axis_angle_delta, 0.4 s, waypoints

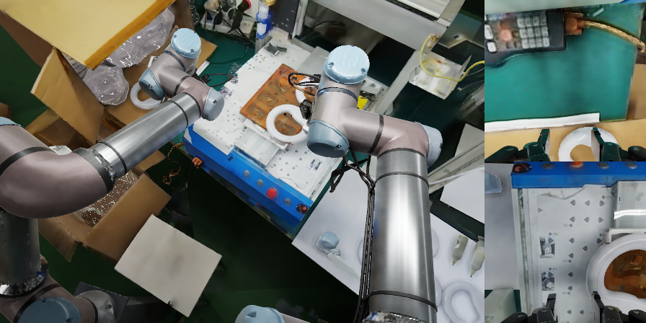R 650 -190 275, 17 -5 -98, 34 94 1, 42. L 760 306 134, 16 34 -93, -90 43 1, 49. Camera 186 -100 994, 39 11 -91, 28 -96 0

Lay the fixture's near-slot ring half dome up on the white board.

right position: 0.4 3.8 -0.2; rotation: 0.10 0.98 0.16 2.6; gripper: 4.1
left gripper: 4.9
